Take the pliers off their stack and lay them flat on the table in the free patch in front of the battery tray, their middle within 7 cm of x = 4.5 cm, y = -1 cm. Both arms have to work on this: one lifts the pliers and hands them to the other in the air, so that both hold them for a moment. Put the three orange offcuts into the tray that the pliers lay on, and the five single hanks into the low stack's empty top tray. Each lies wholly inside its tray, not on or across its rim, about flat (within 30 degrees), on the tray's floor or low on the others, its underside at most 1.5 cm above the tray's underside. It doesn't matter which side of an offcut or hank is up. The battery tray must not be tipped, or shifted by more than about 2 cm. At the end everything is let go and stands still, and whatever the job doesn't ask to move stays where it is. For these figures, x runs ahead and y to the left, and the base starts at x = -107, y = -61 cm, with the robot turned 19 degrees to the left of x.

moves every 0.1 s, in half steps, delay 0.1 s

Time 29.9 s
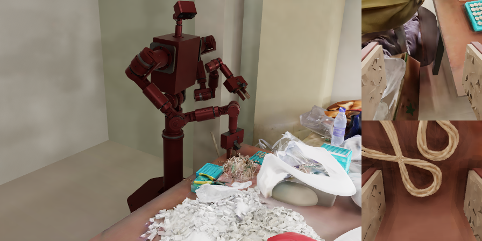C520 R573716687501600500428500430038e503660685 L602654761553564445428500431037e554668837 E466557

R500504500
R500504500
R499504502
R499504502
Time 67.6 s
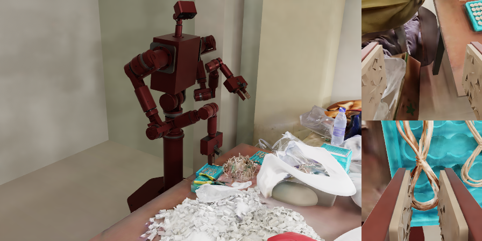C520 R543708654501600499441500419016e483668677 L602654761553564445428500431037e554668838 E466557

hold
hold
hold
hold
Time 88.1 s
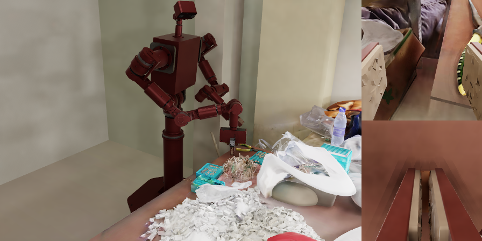C520 R575716700500600500402500521003e506658687 L594689744569565469459500409037e575658829 E466557

R485432462500484500498
R471434433500474500498
R468436422500472500498
R468438422500470500498
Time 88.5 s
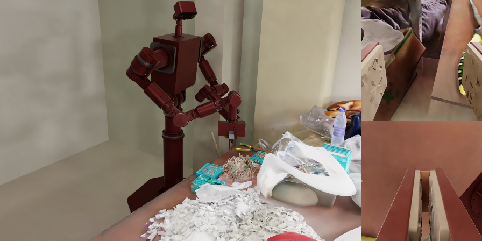C520 R571702690500600500400500506003e506657679 L595689744569565469459500409037e574658829 E466557

R471444430500474500498
R475452439500478500498
R488474465500488500498
R498494492
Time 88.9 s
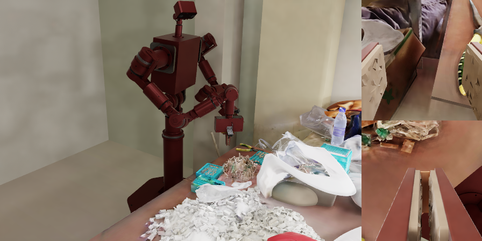C520 R565691677500600500401500488003e505655667 L595688744569565469459500409037e574658829 E466557

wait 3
R499502493e499500497
R497506477e493502492
R492512454502494501498e485504482
R487518433502490501498e478504474
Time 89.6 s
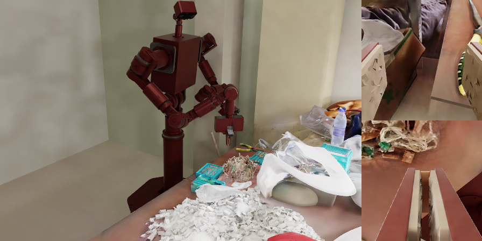C520 R565691671501600501401501484003e503655664 L595688744569565469459500409037e574658829 E466557

R480522413502492501498e471506465
R473524397502490501498e464506461
R465526388503488499498e459504458
R455526380503488499498e456504456
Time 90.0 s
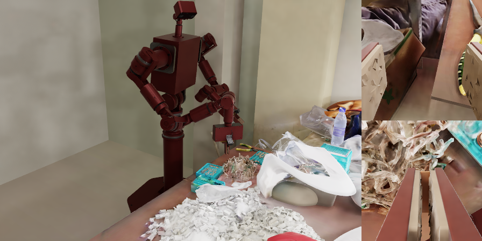C520 R561695653500600502403501476003e498655657 L595688744569565469459500409037e574658829 E466557

R449524376500488500498e456500456
R443520378498488499498e455498458
R438518382498488499498e454498460
R439514394497488501498e458496465
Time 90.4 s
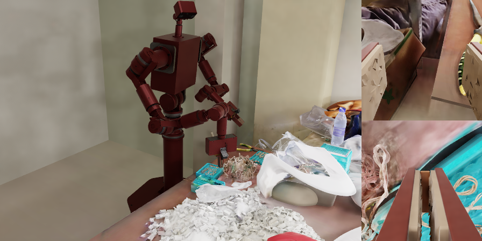C520 R550700627501600502406501465003e488656649 L595688744569565469459500409037e574658829 E466557

R442508407496490500498e462494469
R450504426497492498498e466496474
R460504445497494501498e476496482
R477502468e488496489
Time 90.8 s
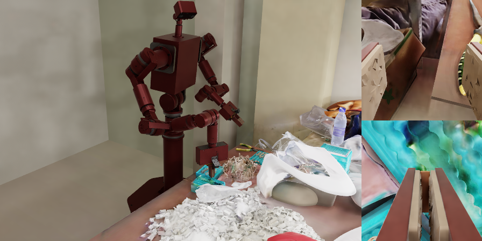C520 R539701609501600500409501458003e481655642 L595688744569565469459500409037e574658829 E466557

R491500488e496498495
hold
hold
hold
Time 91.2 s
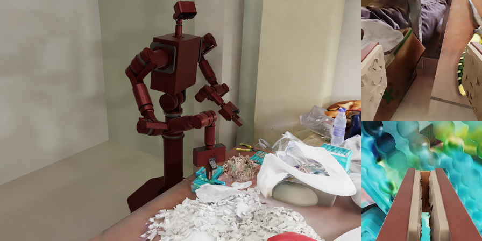C520 R536701606501600499409500458003e479655641 L595688744569565469459500409037e575658829 E466557

hold
R497506494
R493514489501498498498
R495518493
R497518498
R500508500500500500514
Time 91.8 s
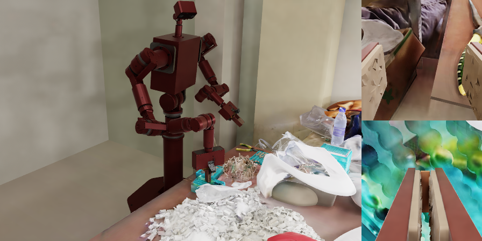C520 R535704604501600499410500457003e478655641 L595688744569565469459500409037e575658829 E466557

R500502500500500500511
hold
hold
hold
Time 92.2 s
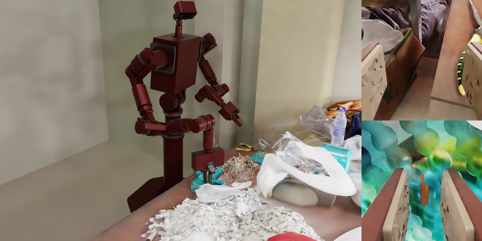C520 R535705604501600499410500457014e477655641 L595688744569565469459500409037e575658829 E466557

hold
R491470511500496500518
R485440522500490500518
R473440535499482502500
R463448548500478500500
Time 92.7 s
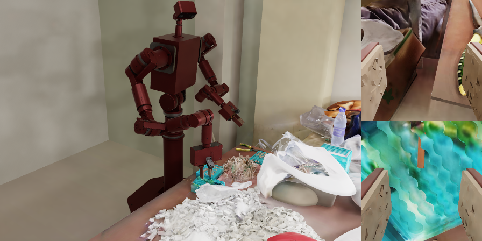C520 R532698607500600499412500452032e476655641 L595688744569565469459500409037e575658829 E466557

R479472529500488500500
R494496506
hold
hold
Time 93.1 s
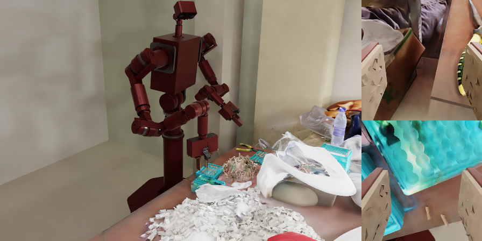C520 R529692612501600499416500446032e472657642 L595688744569565469459500409037e575658829 E466557

R489520519500494500500e486516517
R461562561500480500500e451546557
R433586589502474501500e423562590
R440566572502482501500e434546575
R473528531500494500500e469518533
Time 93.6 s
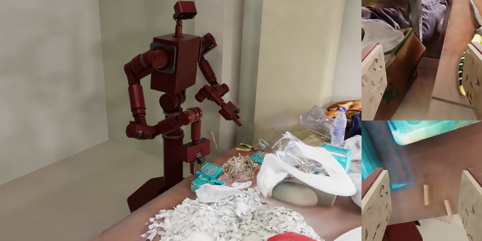C520 R520705625500600500425500434032e464664652 L595688744569565469459500409037e574658829 E466557

R493506508
hold
hold
hold
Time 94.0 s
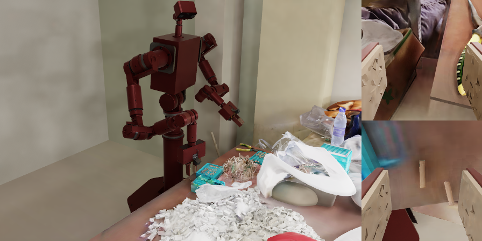C520 R517707628500600500426500433032e460666656 L594688744569565469459500409037e575658829 E466557

R500502500500498500486
R500504500500498500486
R502506501500500500495
R502508501
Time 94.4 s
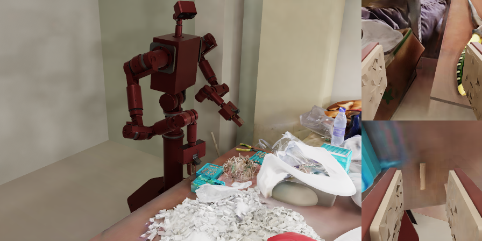C520 R517707627501600500426500433020e460666656 L594688744569565469459500409037e575658829 E466557

R500506500
R500504500
R500504500499498502500
R500506500
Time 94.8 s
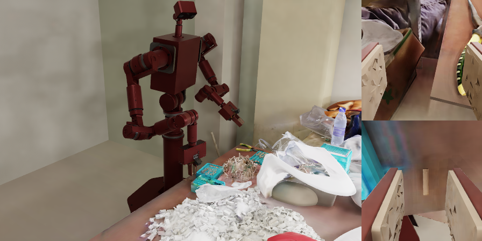C520 R518708627501600499426500433019e460667656 L594688744569565469459500409037e575658829 E466557

R502508501
R502506501
R502506501502498501500
R500504500
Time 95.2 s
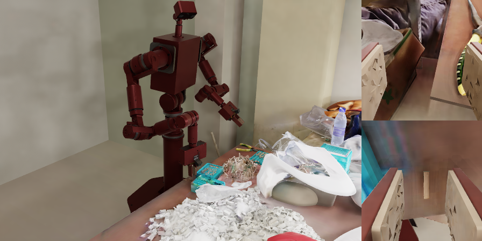C520 R518709627501600499426500433019e460667656 L594688744569565469459500409037e575658829 E466557

R500504500
R502506501
R500508500
R500508500500498500500
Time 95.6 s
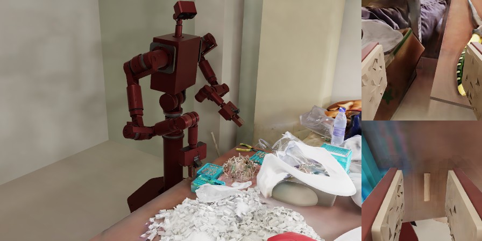C520 R519710627500600500426500432019e460667657 L595688744569565469459500409037e575658829 E466557

R502506501
hold
R500504500
R500506500
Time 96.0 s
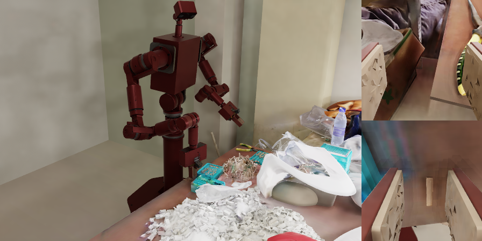C520 R519711627501600500427500432019e460667657 L595688744569565469459500409037e575658829 E466557

R500506500500498500500
R502508501
R502508501
R500504500
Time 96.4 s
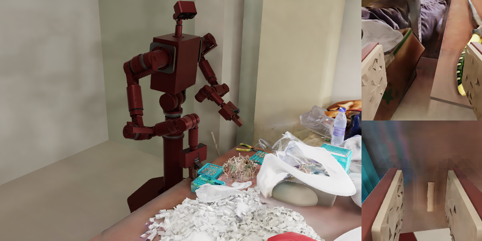C520 R519713627501600500427500431019e460667657 L595688744569565469459500409037e575658829 E466557

R499504502
R500506500
R500506500
R500506500
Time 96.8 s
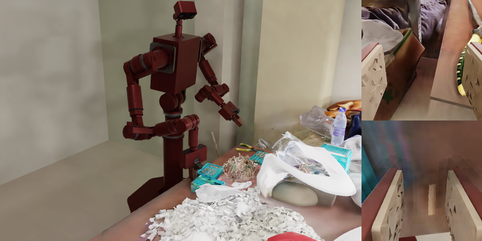C520 R519713627501600500427500431019e460667657 L595688744569565469459500409037e575658829 E466557

R500508500
R500506500
R499504502
R500504500
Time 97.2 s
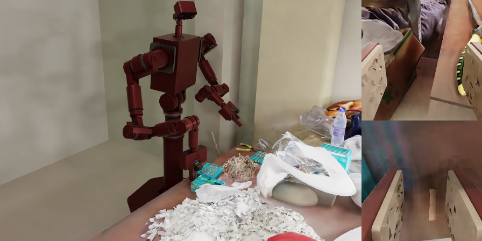C520 R519715627501600500427500431019e459667658 L595688744569565469459500409037e575658829 E466557

R500504500
R498504499
R498506499
R500506500
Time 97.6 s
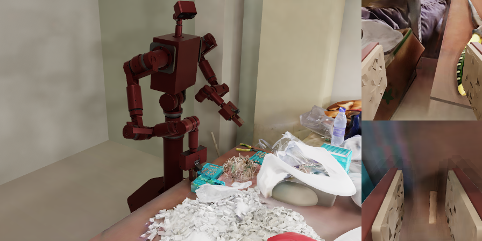C520 R519715627501600500427500431019e459667658 L595688744569565469459500409037e575658829 E466557

R500504500
R500504500
R499504502
R499506502
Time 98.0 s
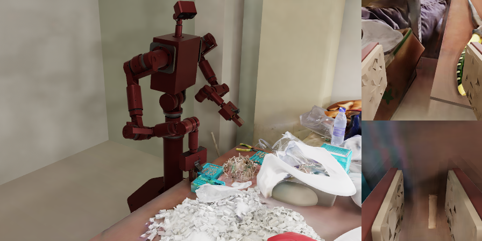C520 R519716627501600500427500431019e459667658 L595688744569565469459500409037e575658829 E466557

R500506500
R500500500
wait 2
R500498500
R500496500
hold
R500498500500500500481
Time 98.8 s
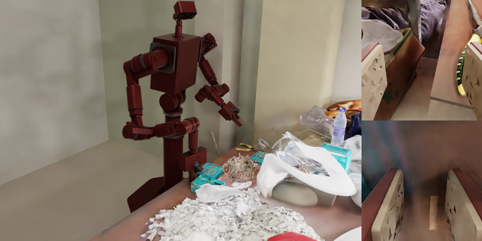C520 R519717627501600500427500431019e459668658 L594688744569565469459500409037e575658829 E466557

R500500500500500500481
R500500500
hold
hold
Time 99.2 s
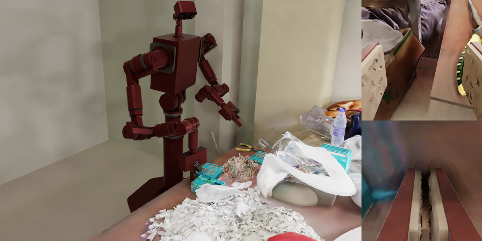C520 R519717628501600500427500431003e459667658 L594688744569565469459500409037e575658829 E466557

R500468500
R500436500
R517432473
R535436446
R544440435
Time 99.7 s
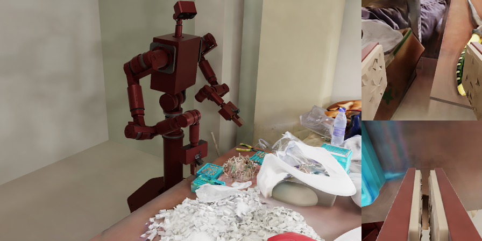C520 R521705624500600500428500431003e464665653 L594688744569565469459500409037e575658829 E466557

R549442429
R544450438
R538456445
R521474471
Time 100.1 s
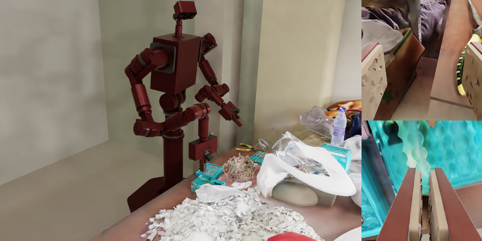C520 R530694611500600500428500431003e476657643 L594688744569565469459500409037e575657829 E466557

R507492492
hold
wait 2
R502510501
R502522504
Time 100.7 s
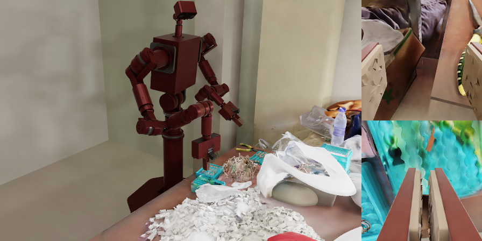C520 R533691608501600499428500431003e479654641 L595688744569565469459500409037e575657829 E466557

R501526503
R502526504
R502526504
R502526504
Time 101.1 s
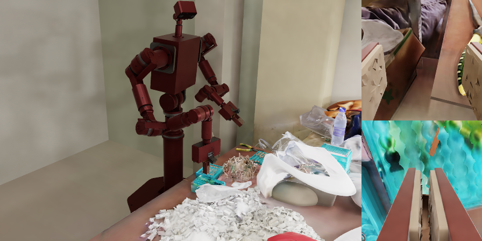C520 R533697609501600499428500431003e478656643 L595688744569565469459500409037e575657829 E466557

R502526504
R502526505
R501524503
R502522501
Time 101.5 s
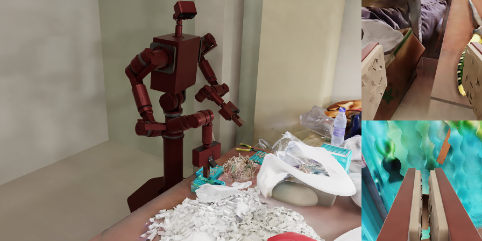C520 R534702609501600499428500431003e477657644 L595688744569565469459500409037e575657829 E466557

R500512500500500500514
R500502500500500500511
hold
hold
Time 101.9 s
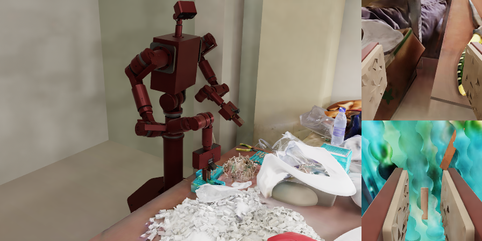C520 R534705609501600500428500431014e477658645 L595688744569565469459500409037e575657829 E466557

hold
hold
R495476504500498500518
R491454508500496500518
R479454516500490500500
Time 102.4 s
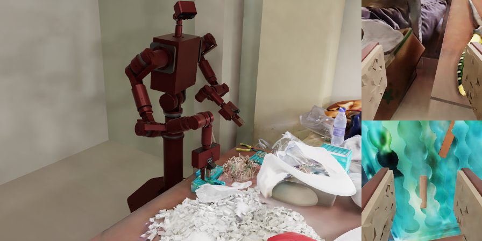C520 R532702611499600500428500430030e476658645 L595688744569565469459500409037e575657829 E466557

R467460525500484500500
R479480516500490500500
R495496504
hold
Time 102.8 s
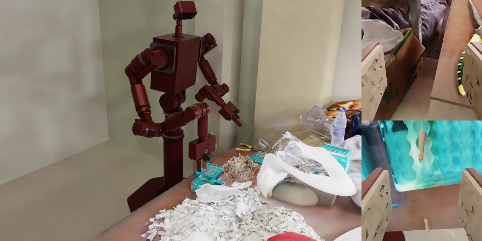C520 R529695614500600499434499425032e474658644 L595688744569565469459500409037e575658829 E466557

hold
R491512508500496500500e488510509
R467540530500490500500e458530534
R440566553500484500500e427546560
R421574565500480500500e408546572
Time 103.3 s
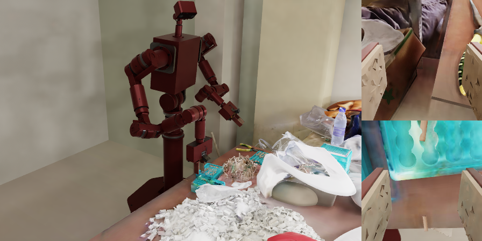C520 R524701618500600499439499421032e468661648 L595688744569565469459500409037e574658829 E466557

R419564562502482501500e409536570
R442538541502490501500e441520547
R474516517e473508519
R495502504
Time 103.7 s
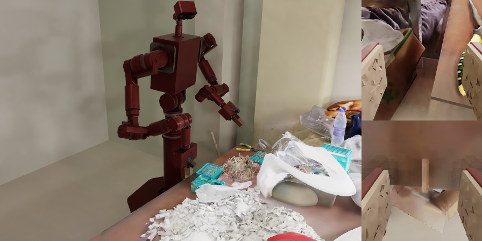C520 R509712629499600500447500415032e453668660 L595688744569565469459500409037e575658829 E466557

hold
hold
hold
R501502498500502500489
R503506499498502499489
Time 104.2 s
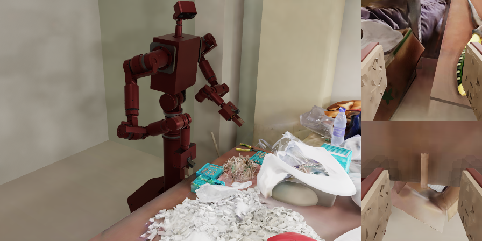C520 R509712629499600500447500415029e452668660 L595688744569565469459500409037e575658829 E466557

R503506499498502499500
R501506498
R503506499500504500500
R503506499
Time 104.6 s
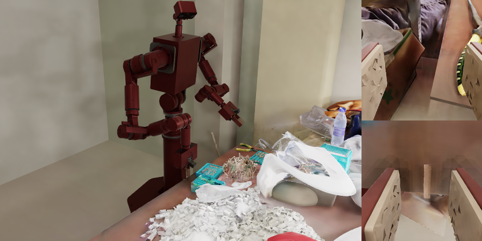C520 R511713628501600499445500416022e453668661 L595688744569565469459500409037e575658829 E466557

R500506500
R500506500
R500506500
R500506500
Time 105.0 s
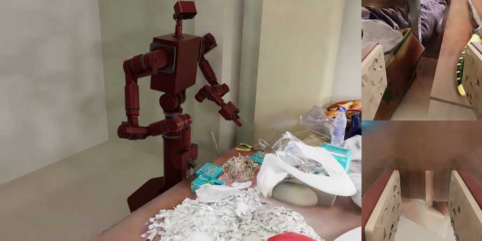C520 R511713628501600499445500416022e453669661 L595688744569565469459500409037e575658829 E466557

R501506498
R501506498
R500506500
R498506499
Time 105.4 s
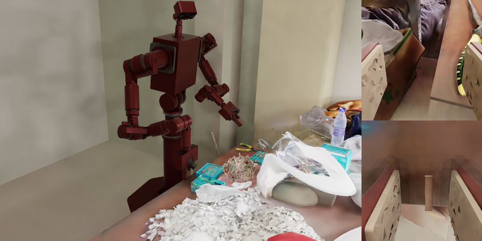C520 R511715628502600499445500417022e453669662 L595688744569565469459500409037e575658829 E466557

R498504499
R500504500
R500506500
R500506500
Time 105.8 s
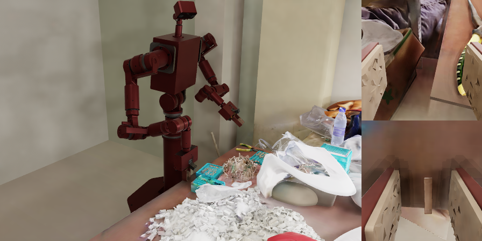C520 R511715628502600499444500417022e453669662 L595688744569565469459500409037e575658829 E466557

R500504500
R500504500
R498504499
R498506499
